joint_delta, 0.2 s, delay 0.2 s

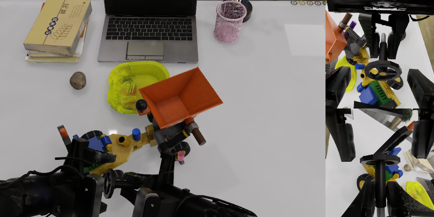R joints 46 85 -29 -17 -36 -27, 235 20 136, 50 79 -36, 77 -21 60, 13. L joints -36 72 -44 -33 30 102, 229 66 168, 42 -59 -69, -75 21 -63, 75. Camera 6 -37 726, 56 -1 -83, -1 -100 0

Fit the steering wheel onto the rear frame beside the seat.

R500500500500500500487 L494520500483492518501
